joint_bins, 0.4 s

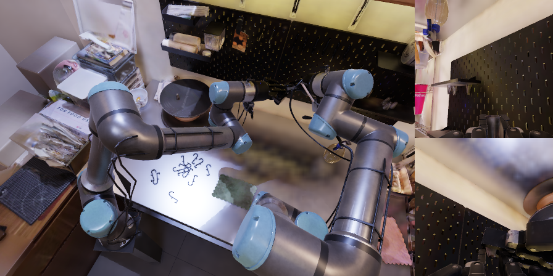R joints 61 -119 120 -127 -56 -38, 486 -305 423, 69 27 -67, -36 93 0, 18. L joints 30 -62 91 -196 -99 2, 486 -304 399, 34 -91 -23, 94 35 0, 17. Camera -192 -24 1038, 56 3 -83, 6 -100 0

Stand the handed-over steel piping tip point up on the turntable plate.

121 127 116 145 132 121 67 128 128 128 128 128 128 0
